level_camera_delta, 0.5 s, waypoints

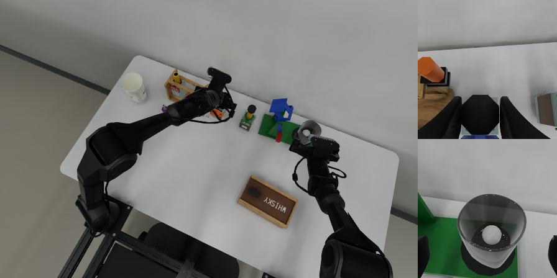R 360 761 273, 21 52 83, 97 0 -24, 99. L 45 719 425, 30 77 56, 87 1 -49, 28. Camera 869, 0 94 34, 100 0 0

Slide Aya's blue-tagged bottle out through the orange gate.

R500500500500500500501 L544491477501499498472
